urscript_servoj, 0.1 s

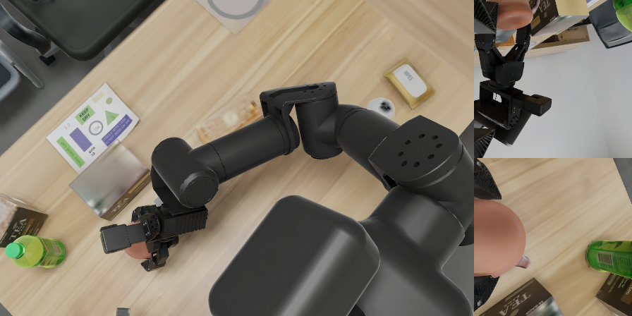R joints -40 -15 64 -105 -76 72 -39, 328 124 65, 23 41 -88, 86 -51 -1, 87. L joints 48 29 25 -115 83 46 -53, 239 214 204, 61 -78 11, -25 -6 97, 108. Camera 130 21 1109, 16 -17 -97, -74 -68 0
servoj([-0.6957, -0.2598, 1.1218, -1.8287, -1.3212, 1.2599, -0.6861]) # right
rq_move(50) # right
servoj([0.8438, 0.5043, 0.4391, -2.0088, 1.4524, 0.8058, -0.9300]) # left
rq_move(0) # left

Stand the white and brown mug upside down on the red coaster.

servoj([-0.7281, -0.2760, 1.1741, -1.8163, -1.3306, 1.2183, -0.6819]) # right
rq_move(133) # right
rq_move(1) # left
